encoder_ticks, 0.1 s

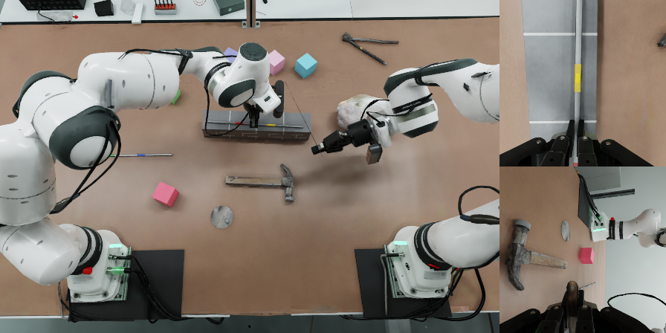R joints 16 5 0 -152 85 106 113, 289 -190 167, -26 92 -29, -6 28 96, 12. L joints -38 37 -15 -95 10 130 38, 434 2 85, -4 -2 -100, -100 8 4, 7. Camera -87 20 1037, 35 0 -94, -1 -100 -1
2229,2110,2046,314,3014,3252,3336,12,1619,2464,1879,964,2156,3531,2482,7

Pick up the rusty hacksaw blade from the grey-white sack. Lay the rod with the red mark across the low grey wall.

2231,2068,2048,273,3049,3274,3312,0,1603,2462,1899,970,2181,3529,2450,0
